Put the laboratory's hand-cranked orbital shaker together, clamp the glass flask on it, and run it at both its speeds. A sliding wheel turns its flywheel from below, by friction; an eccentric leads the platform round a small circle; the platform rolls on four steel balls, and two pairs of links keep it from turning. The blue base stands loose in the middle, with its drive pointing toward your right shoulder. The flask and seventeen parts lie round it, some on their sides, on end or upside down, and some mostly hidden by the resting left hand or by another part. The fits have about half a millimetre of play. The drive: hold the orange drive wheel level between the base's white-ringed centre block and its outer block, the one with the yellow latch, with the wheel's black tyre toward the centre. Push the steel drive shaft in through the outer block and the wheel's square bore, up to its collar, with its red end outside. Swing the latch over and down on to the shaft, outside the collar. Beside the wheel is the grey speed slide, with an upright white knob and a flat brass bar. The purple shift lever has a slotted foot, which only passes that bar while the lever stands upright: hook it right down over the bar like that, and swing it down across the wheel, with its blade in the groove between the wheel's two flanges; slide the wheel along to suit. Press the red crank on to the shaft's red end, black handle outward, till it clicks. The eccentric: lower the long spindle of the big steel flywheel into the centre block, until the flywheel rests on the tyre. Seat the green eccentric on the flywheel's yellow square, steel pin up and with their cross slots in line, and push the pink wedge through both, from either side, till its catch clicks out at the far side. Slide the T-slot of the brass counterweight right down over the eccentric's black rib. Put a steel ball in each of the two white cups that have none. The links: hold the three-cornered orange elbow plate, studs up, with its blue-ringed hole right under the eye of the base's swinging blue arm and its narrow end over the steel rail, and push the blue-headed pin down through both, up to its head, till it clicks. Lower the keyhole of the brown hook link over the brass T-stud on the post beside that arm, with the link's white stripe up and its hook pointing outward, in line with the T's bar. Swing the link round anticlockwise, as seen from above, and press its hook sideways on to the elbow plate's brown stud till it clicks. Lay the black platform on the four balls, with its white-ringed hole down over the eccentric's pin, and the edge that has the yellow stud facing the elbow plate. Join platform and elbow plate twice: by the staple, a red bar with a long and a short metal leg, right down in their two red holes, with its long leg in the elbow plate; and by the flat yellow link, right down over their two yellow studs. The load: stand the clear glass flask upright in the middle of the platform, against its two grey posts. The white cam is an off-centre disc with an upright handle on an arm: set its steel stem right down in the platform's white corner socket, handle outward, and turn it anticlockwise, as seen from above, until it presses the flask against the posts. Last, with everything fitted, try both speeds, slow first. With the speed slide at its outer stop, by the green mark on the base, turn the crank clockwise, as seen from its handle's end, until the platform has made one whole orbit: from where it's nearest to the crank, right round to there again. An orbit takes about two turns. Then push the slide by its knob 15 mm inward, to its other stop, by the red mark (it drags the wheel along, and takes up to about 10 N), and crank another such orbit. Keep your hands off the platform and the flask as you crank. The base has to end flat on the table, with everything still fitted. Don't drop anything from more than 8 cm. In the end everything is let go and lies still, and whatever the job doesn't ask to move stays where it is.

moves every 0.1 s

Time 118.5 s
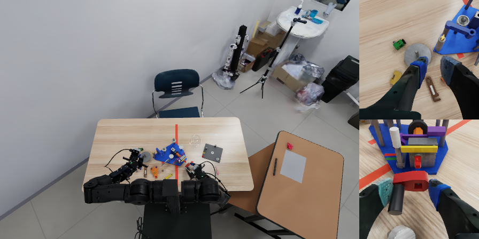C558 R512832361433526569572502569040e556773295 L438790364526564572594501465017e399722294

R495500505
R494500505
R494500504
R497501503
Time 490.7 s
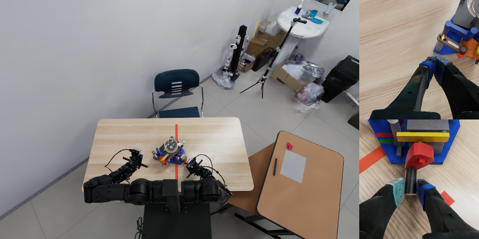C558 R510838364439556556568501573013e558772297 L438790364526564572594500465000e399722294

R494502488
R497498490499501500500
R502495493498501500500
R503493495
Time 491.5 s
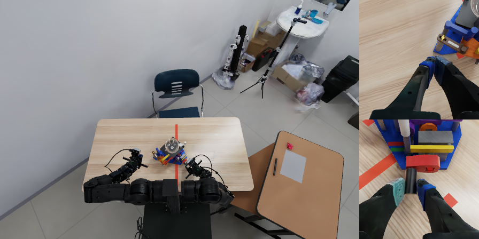C558 R508832362439556556569501573013e560771294 L438790364526564572594500465000e399722294

R503491498499499500500
R504489505501499500500
R506486512502500500500
R506488512
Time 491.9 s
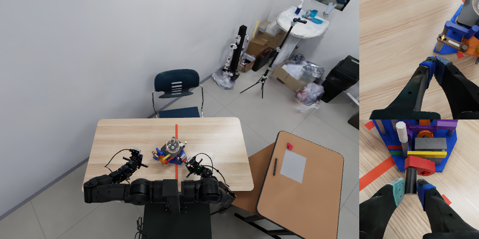C558 R510829363439557555568502574013e562769294 L438790364526564572594500465000e399722294

R507489512
R510493511
R512496511501501500500
R512497512
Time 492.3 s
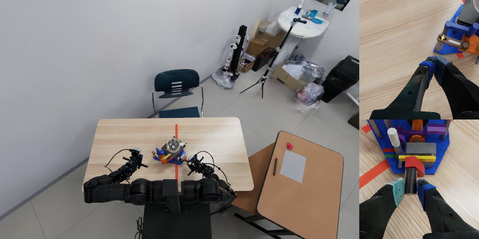C558 R512827366438557554567502574013e563769295 L438790364526564572594500465000e399722294

R510497512502502500500
R506500510502501500500
R501502506501500501500
R502504506
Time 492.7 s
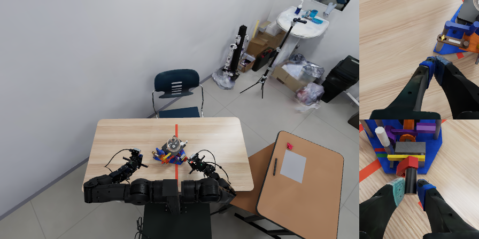C558 R514828369438556555568502574013e563769297 L438790364526564572594500465000e399722294

R502505506
R502506506
R501507505
R500508503
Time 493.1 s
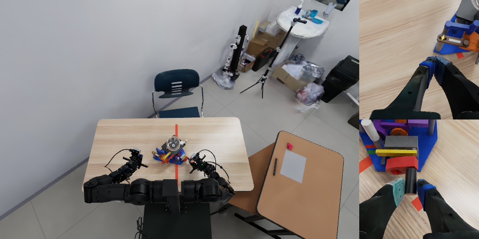C558 R516831370439556556568501573013e561770299 L438790364526564572594500465000e399722294

R499508502
R498508502
R498508502501501500500
R496509497
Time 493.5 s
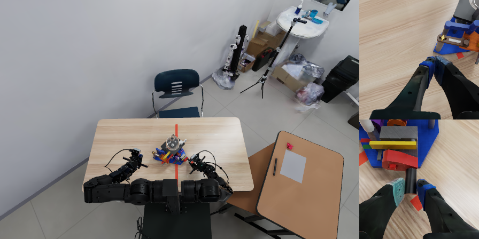C558 R515835370439556556568501573013e559771300 L438790364526564572594500465000e399722294

R495510493500501500500
R496507494
R496506493
R496506492499500501500
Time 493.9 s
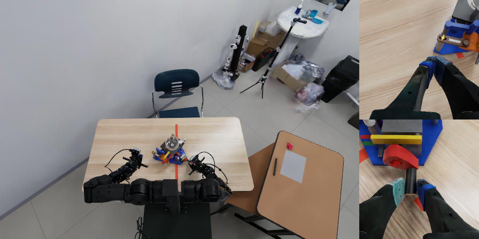C558 R514837369440556557569500572013e558772300 L438790364526564572594500465000e399722294

R495507490
R496507491498500500500
R496502495499499500500
R495498500501499500500
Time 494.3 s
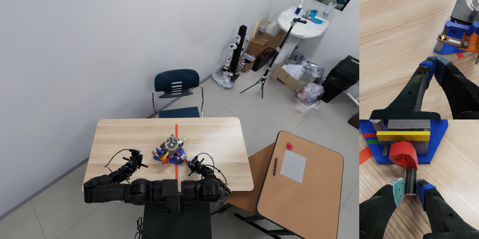C558 R513838368439555557569501572013e557772300 L438790364526564572594500465000e399722294

R496498501
R496499499
R496499499
R496499499
R496499499
R496499499
R497499499
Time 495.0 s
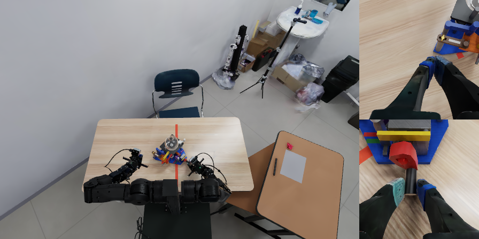C558 R513838368440556557569500572013e557772300 L438790364526564572594500465000e399722294

R497499499
R495497502500499501500
R493496505500498500500
R491499498
R490502490499499501500
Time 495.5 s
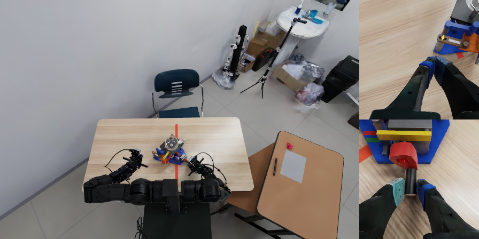C558 R513838368440557556568500573013e557772300 L438790364526564572594500465000e399722294

R492500490499501501500
R497497493
R498494495
R499492496
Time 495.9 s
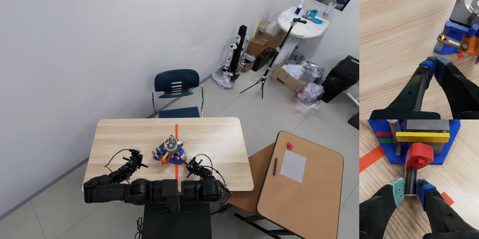C558 R510838364439557555568501574013e558772297 L438790364526564572594500465000e399722294

R500491497
R501491498
R502490500
R503490501
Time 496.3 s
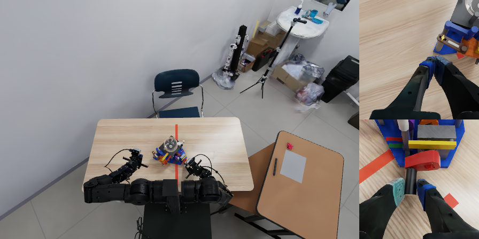C558 R508834363439558554567501574013e559771295 L438790364526564572594500465000e399722294

R503489501
R504488501
R505488503
R506489505
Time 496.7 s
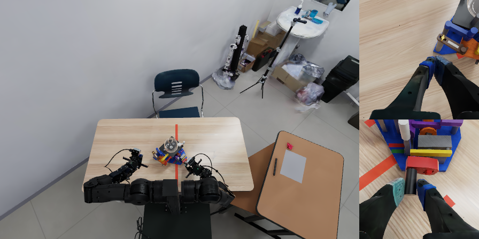C558 R508831363439558555567501574013e561770294 L438790364526564572594500465000e399722294

R508487512502500500500
R508484518503500500500
R511487518
R514491518502503500500
